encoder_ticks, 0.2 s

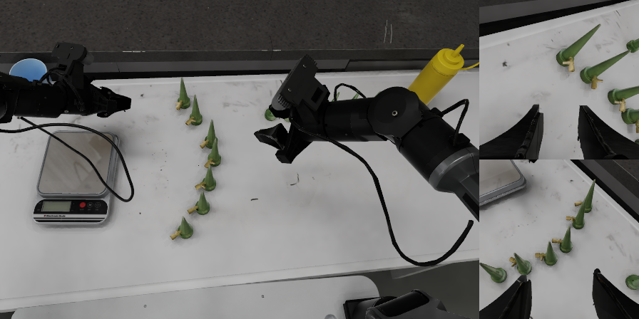R joints 14 78 -55 42 43 -66, 312 -115 219, 42 57 -70, 83 -56 4, 49. L joints 1 110 -68 -66 48 68, 438 160 113, 39 -65 -66, -52 -74 42, 28. Camera 2 5 718, 44 -11 -89, -8 -99 9
2202,2938,1421,2527,2536,1299,49,2063,3296,1278,1298,2596,2817,28

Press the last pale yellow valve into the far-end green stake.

2188,2885,1526,2501,2481,1337,50,2063,3296,1278,1298,2596,2817,29
